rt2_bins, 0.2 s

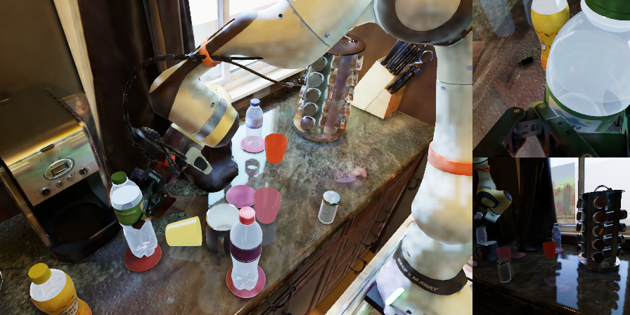R 481 417 174, -7 82 -57, 99 2 -10, 58. Camera -7 548 749, 55 -50 -66, -67 -74 0

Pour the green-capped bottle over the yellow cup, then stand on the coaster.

0 131 129 112 128 124 133 205
